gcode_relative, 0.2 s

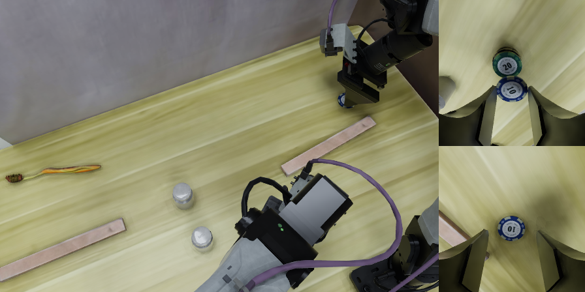R 356 -357 43, 27 40 -87, 82 -57 -1, 60. L 116 -42 64, 19 -27 -95, -82 -57 0, 39. Camera 56 80 702, 40 -18 -90, -41 -91 0

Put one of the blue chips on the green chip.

T1 G91 G1 X0.0 Y0.0 Z0.0 A0.0 B0.0 C0.0 S59.9
T2 G91 G1 X-0.5 Y-0.1 Z-0.2 A0.0 B0.0 C0.0 S26.4
